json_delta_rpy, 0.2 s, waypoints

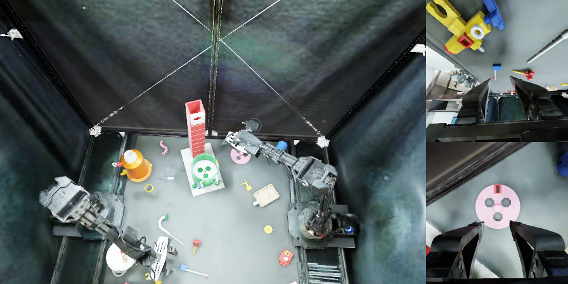R 320 -152 100, 22 -13 -97, -49 -87 0, 34. L -181 110 60, -11 -51 -85, 99 -15 -3, 43. Camera -207 7 1226, 44 -2 -90, 4 -100 4

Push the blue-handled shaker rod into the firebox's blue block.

{"right": {"position": {"x": 8.6, "y": -7.8, "z": 3.8}, "rotation": {"roll": 0.4, "pitch": -0.4, "yaw": -1.5}, "grip": 0.56}, "left": {"position": {"x": -8.5, "y": 2.6, "z": -6.8}, "rotation": {"roll": 0.6, "pitch": -1.5, "yaw": -2.9}, "grip": 0.69}}
